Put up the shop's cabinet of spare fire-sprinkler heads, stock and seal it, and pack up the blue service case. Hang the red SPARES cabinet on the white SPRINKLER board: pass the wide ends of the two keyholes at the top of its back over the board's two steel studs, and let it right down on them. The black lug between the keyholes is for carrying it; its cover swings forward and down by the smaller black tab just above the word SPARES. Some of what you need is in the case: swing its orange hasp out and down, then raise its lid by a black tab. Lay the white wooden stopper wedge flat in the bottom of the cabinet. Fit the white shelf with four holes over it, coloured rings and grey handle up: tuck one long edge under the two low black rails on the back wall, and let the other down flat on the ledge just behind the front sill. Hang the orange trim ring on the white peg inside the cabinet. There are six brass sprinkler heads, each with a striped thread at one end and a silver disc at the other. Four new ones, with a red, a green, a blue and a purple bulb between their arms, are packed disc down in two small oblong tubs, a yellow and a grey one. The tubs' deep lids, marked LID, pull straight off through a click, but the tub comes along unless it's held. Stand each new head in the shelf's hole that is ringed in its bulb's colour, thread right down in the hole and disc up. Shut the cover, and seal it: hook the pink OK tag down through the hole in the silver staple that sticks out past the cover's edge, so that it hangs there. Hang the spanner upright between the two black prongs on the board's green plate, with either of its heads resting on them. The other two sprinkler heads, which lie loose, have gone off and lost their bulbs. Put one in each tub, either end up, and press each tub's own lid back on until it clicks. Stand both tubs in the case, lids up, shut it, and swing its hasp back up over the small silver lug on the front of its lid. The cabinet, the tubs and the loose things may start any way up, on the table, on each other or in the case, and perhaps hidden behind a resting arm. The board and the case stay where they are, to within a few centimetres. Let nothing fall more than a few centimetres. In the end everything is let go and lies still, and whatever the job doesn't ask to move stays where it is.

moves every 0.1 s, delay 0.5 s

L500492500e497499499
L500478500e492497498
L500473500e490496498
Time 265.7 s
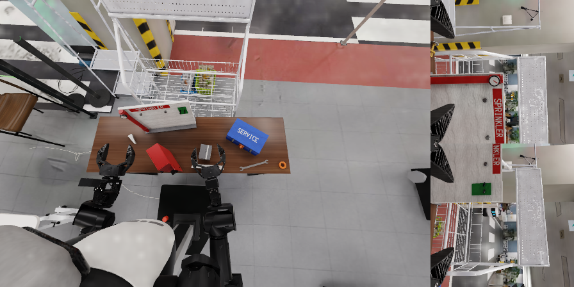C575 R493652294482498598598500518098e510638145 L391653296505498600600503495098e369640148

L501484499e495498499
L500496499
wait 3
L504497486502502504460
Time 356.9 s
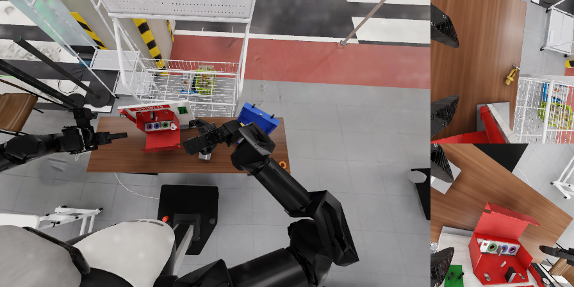C575 R479654294439578514470461587098e565596213 L374677308496592540599499511077e318585230

R516528493492507506500
R514527493492506507500
R515529493491507509500
R514528493492507506500
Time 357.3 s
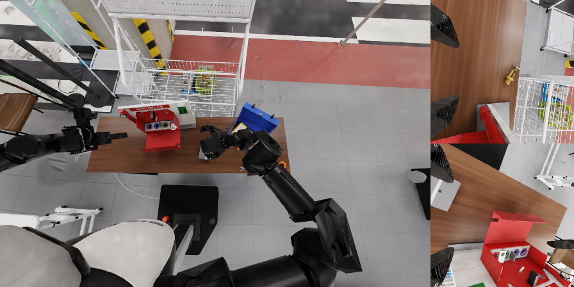C575 R484663292431571512484469594098e566597209 L374677308496592540599499511077e318585230

R513526492492506507500
R512525493493506508500
R513528492492506506500
R507516495495503504500
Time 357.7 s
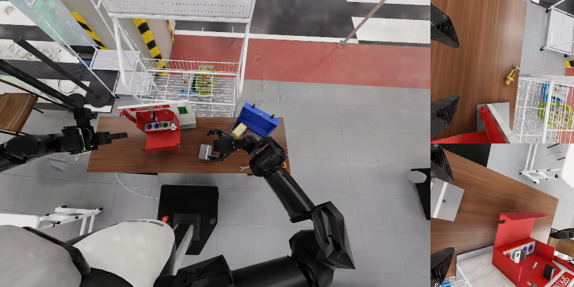C575 R491674290424564511497480598098e566600208 L374677308496592540599499511077e318585230

R505513496497503503500
R505512496496503504500
R505514495496503503500
R504512497497503503500
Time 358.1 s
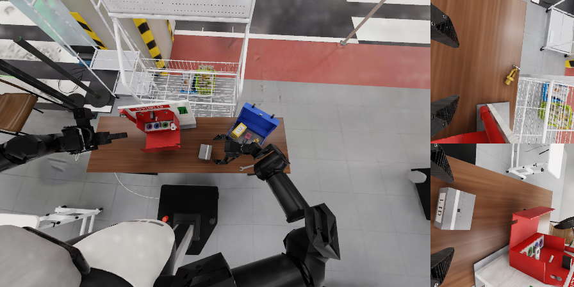C575 R496683288419557512507490599098e564605207 L374677308496592540599499511077e318585230

R503509497497502503500
R503509496497501502500
R503508496498501502500
R502508496498502502500
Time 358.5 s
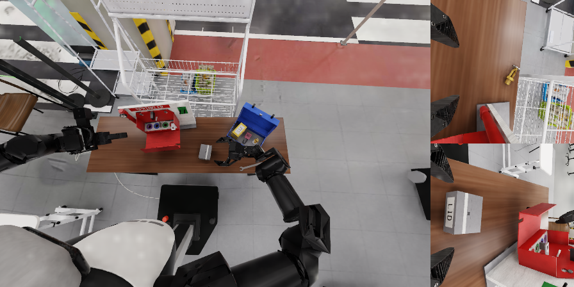C575 R499687287417554513512495599098e562609207 L374677308496592540599499511077e318585230

R502508496498502502500
R500506497
R499504497
R498501498
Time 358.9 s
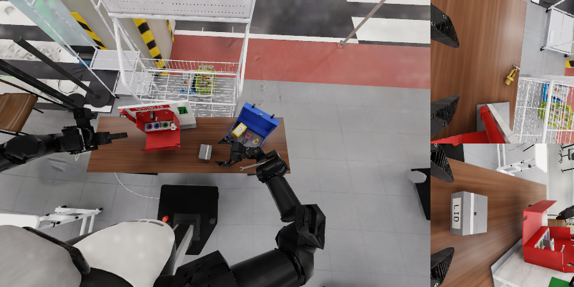C575 R501690287415551513515499599098e561611208 L374677308496592540599499511077e318585230

R499501498
R499501498
R499501498
R499501498
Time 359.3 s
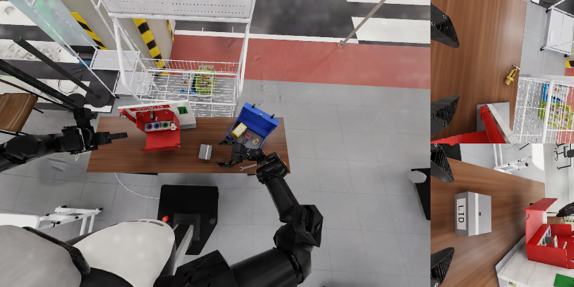C575 R501692286415550514517500599098e561612207 L374677308496592540599499511077e318585230

hold
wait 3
R490506502
R482511503
R481511503
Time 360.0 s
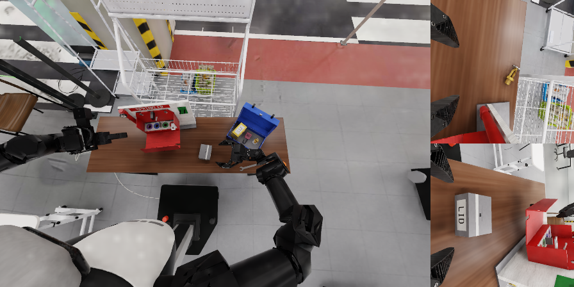C575 R501692286415550514516501599098e560613208 L374677308496592540599499511077e318585230

R490505503
R493504503
R492505503
R491505503
R493504503
R495503503
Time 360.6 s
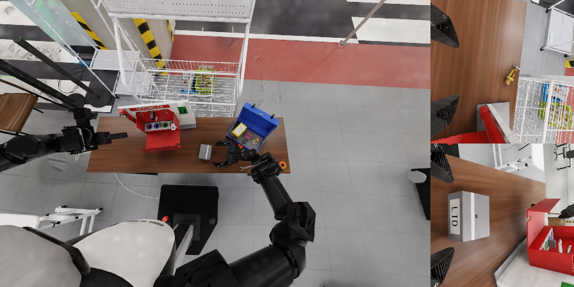C575 R495696286414550514516501599098e558616209 L374677308496592540599499511077e318585230

R496503503
R496504503
R495504503
R497502502
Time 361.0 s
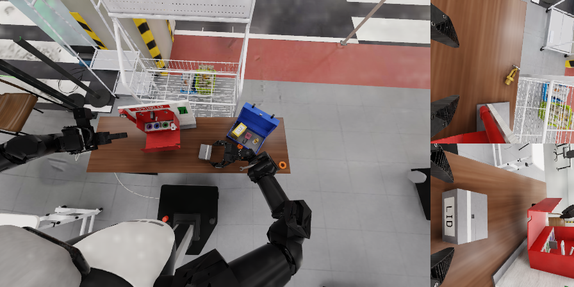C575 R491698287414550514516501599098e557617210 L374677308496592540599499511077e318585230

R500500502501500499460
R501500502501500499460
R502500502501500500460
R502500501500500500460
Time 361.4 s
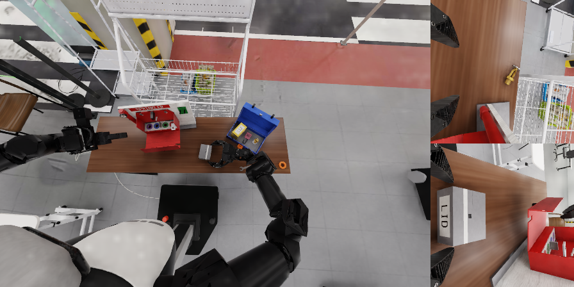C575 R489699287414550513516501599098e556618210 L374677308496592540599499511077e318585230

R501500501500500500460
R501500501500500500460
hold
hold
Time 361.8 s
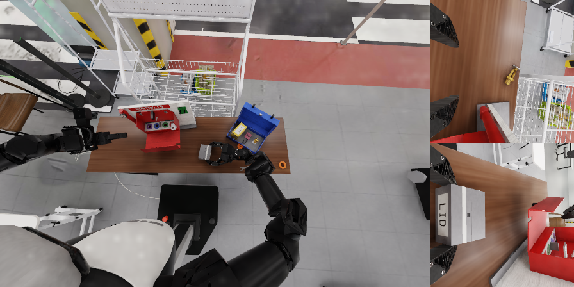C575 R489699288414550514516500599083e556619210 L374677308496592540599499511077e318585230

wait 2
Le499514496
Le499529492
L499502500e500535489
L498503499e502537489
L494504496e504538488
L489506494498499503500e506541486
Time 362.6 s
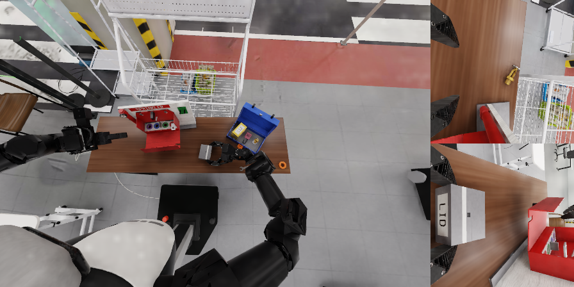C575 R489699288414550514516500599083e556619211 L374677308496592540599499511077e318586230

L488508493498499503500e510547485
L489508493498499503500e514556483
L491506495e520563481
L488506495e525571479
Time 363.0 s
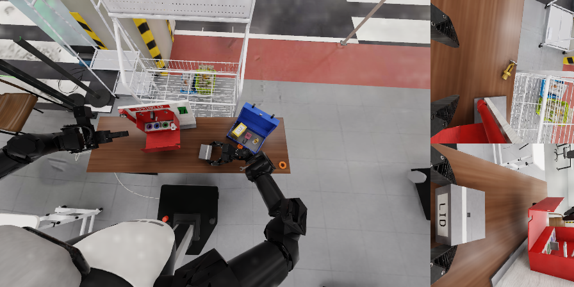C575 R489699288414550514516500599083e556619211 L377675309499591541599496511077e319597227

L485507494499497502500e523565479
L482508494499497502500e520559478
L479509493498496502500e517553478
L476509492498495502500e515546478
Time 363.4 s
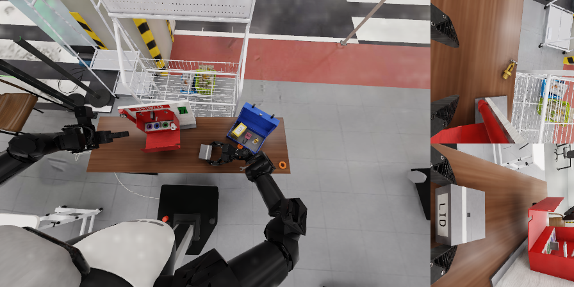C575 R489699288414550514516500599083e556619211 L378675309498591541600498509077e320603226

L475510492498495502500e512540479
L474510492498495502500
L474511491498495502500
L477509492498496502500e507525484
